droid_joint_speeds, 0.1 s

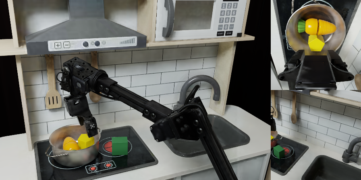R joints 30 35 -45 -12 102 -67, 388 179 78, 7 -19 -98, 100 7 5, 49. Camera -193 332 420, 84 -40 -38, -42 -91 3

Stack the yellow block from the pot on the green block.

[0.08, 0.27, -0.45, -0.16, 0.28, -0.16, 0.01]
